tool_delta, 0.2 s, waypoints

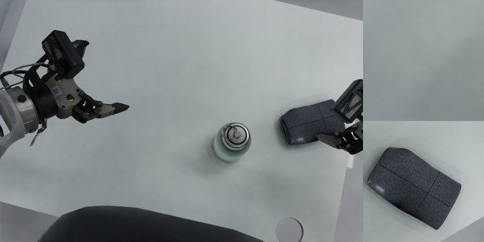R 296 833 195, -48 69 53, 66 -11 74, 121. L -127 761 241, 77 40 49, 55 -5 -83, 121. Camera 990, 0 98 20, 100 0 0

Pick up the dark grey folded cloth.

R498500506523495477500 L477546528486507505500
